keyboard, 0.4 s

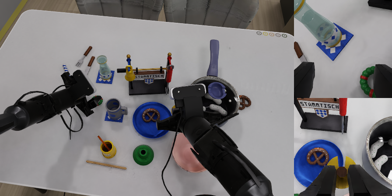R 91 531 260, -11 72 68, 99 1 16, 11. L -195 642 403, 36 65 67, 52 46 -72, 65. Camera 698, 0 87 50, 100 0 0

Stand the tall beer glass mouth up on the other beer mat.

R> x11 L> d2 f12 w26 k6 q4 l14
